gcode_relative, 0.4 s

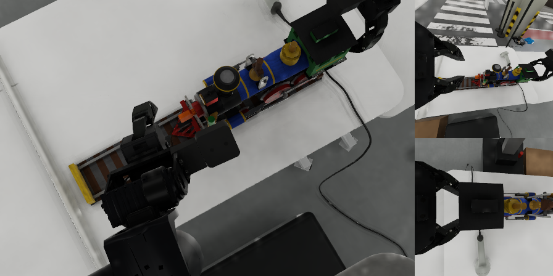R 448 -430 98, 1 22 -98, 100 -4 0, 74. L 428 4 274, 48 -25 -84, -86 6 -51, 50. Camera 216 34 1101, 18 -11 -98, -52 -86 0

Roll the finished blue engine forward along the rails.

T1 G91 G1 X0.9 Y25.6 Z-1.2 A0.5 B-0.2 C-0.1 S76.0
T2 G91 G1 X0.0 Y0.0 Z0.0 A0.0 B0.0 C0.0 S49.6
